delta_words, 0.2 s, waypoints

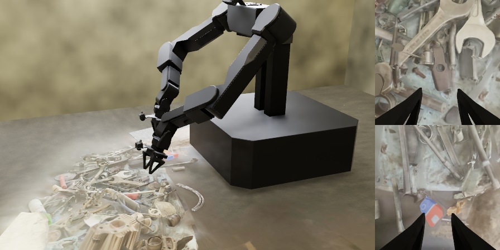R -139 760 1942, -16 98 -6, -34 0 94, 37. L -166 819 1700, -40 89 -21, -52 -3 85, 48. Camera 876, 0 34 94, 100 0 0

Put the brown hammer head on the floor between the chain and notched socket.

R right 0 open 1 L left 1 down 9 near 3 tipaway 1 ccw 2 open 1
